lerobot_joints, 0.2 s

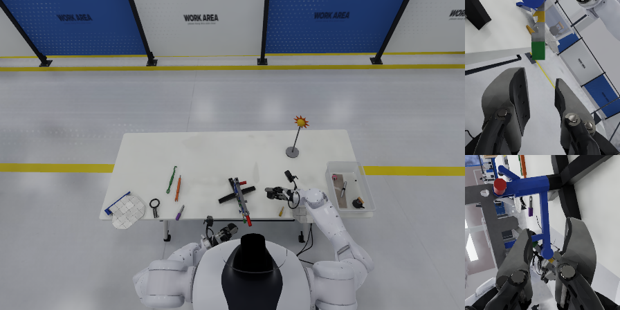R joints -57 -53 54 -74 25 -1 48, 483 -116 114, 36 86 -35, -6 -35 -93, 29. L joints 76 -60 -33 -63 32 -52 30, 313 51 37, 52 -85 13, -56 -21 80, 23. Camera -94 26 1335, 55 3 -84, 2 -100 -3
{"right_j1.pos": -57.3, "right_j2.pos": -53.3, "right_j3.pos": 53.9, "right_j4.pos": -74.5, "right_j5.pos": 24.6, "right_j6.pos": -0.9, "right_j7.pos": 48.4, "right_grip.pos": 24, "left_j1.pos": 75.5, "left_j2.pos": -59.9, "left_j3.pos": -32.6, "left_j4.pos": -62.9, "left_j5.pos": 31.7, "left_j6.pos": -52.0, "left_j7.pos": 30.4, "left_grip.pos": 20}

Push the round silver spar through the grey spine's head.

{"right_j1.pos": -58.2, "right_j2.pos": -50.5, "right_j3.pos": 56.1, "right_j4.pos": -78.6, "right_j5.pos": 22.9, "right_j6.pos": 2.3, "right_j7.pos": 48.1, "right_grip.pos": 25, "left_j1.pos": 73.5, "left_j2.pos": -58.9, "left_j3.pos": -28.5, "left_j4.pos": -62.8, "left_j5.pos": 30.7, "left_j6.pos": -51.1, "left_j7.pos": 32.9, "left_grip.pos": 20}
